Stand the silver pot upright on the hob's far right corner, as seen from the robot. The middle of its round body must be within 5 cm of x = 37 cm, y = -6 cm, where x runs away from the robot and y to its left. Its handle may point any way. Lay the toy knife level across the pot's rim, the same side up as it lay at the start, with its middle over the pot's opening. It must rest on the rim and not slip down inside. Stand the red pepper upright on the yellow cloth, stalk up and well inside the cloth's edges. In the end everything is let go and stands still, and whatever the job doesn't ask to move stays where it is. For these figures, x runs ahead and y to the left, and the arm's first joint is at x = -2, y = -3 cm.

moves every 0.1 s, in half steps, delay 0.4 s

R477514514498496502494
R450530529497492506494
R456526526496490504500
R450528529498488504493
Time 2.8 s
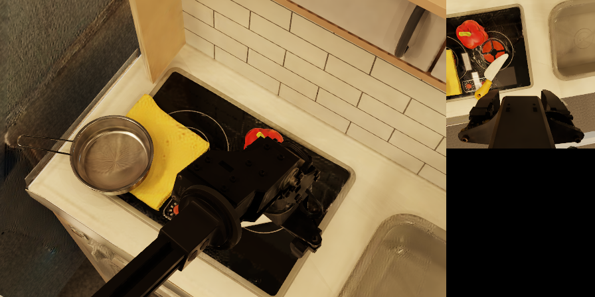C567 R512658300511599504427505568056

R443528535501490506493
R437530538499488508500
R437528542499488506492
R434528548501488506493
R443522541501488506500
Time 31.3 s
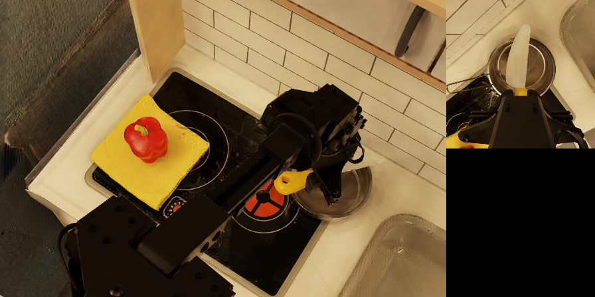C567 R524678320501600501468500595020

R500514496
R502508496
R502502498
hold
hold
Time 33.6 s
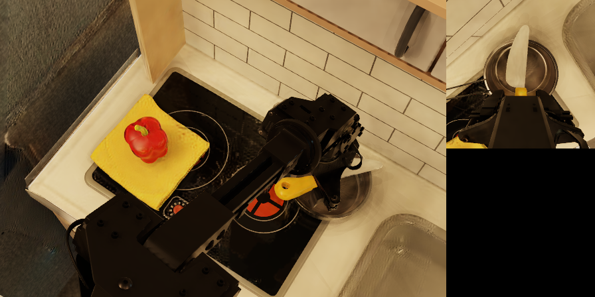C567 R524681320502600501467500595042

R458440498502500498500
R447440491502504498500
R457462496
R480482504
R490494503
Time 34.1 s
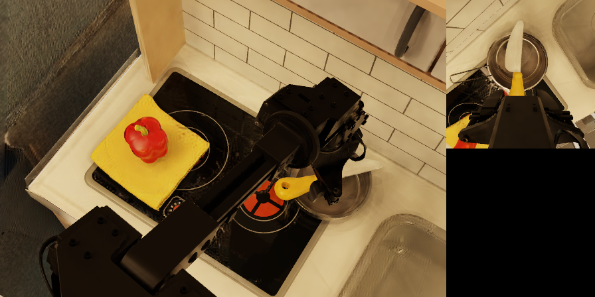C567 R522670318501600500468500595042

R490498501
R490500503
R492500503
R494498503
hold
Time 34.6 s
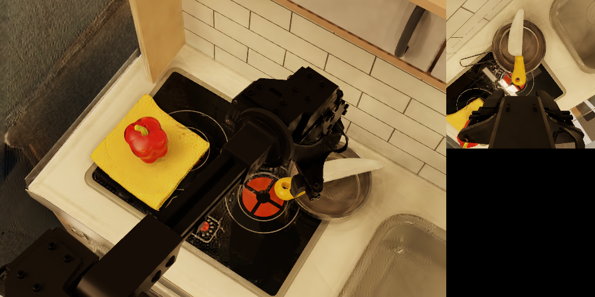C567 R517664317502600501469499595042

hold
hold
hold
hold
hold
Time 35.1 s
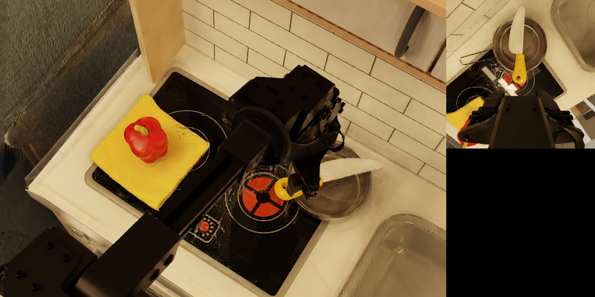C567 R516664317501600500469500595042

hold
hold
hold
hold
hold
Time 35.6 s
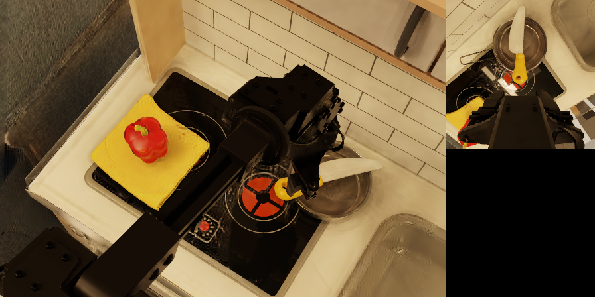C567 R516664317501600500469500595042

hold
hold
hold
